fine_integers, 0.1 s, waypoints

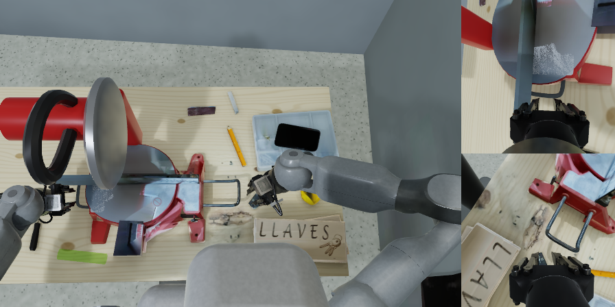R 367 -96 84, 0 28 -96, 87 48 14, 30. L 381 463 86, 35 -10 -93, -94 -6 -34, 32. Camera 50 -3 1294, 36 -2 -93, -2 -100 2
36727,-9586,8438,-14927,-25809,-3674,3000,38094,46258,8626,-21149,20291,-4895,3215

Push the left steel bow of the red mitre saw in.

36750,-9691,8369,-14998,-25770,-3667,2958,37826,43925,8635,-21077,20758,-5063,3012
